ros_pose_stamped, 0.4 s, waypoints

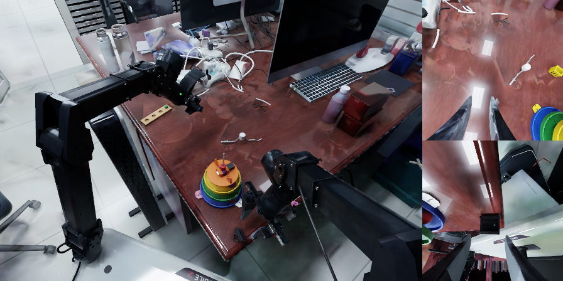R 198 -76 57, -32 32 -89, -71 -71 0, 49. L 494 202 146, 55 -30 -78, -45 -89 3, 28. Camera -43 -61 654, 61 24 -75, 36 -93 0
right_pose: {position: {x: 0.1981, y: -0.0759, z: 0.0566}, orientation: {x: -0.899, y: 0.373, z: 0.214, w: 0.088}}
right_gripper: {position: 0.0495}
left_pose: {position: {x: 0.4944, y: 0.2020, z: 0.1465}, orientation: {x: 0.919, y: -0.210, z: 0.321, w: 0.091}}
left_gripper: {position: 0.0278}

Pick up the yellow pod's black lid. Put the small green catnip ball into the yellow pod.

right_pose: {position: {x: 0.1972, y: -0.0772, z: 0.0584}, orientation: {x: -0.899, y: 0.373, z: 0.213, w: 0.087}}
right_gripper: {position: 0.0501}
left_pose: {position: {x: 0.5228, y: 0.3104, z: 0.1269}, orientation: {x: 0.958, y: -0.037, z: 0.284, w: 0.025}}
left_gripper: {position: 0.0270}
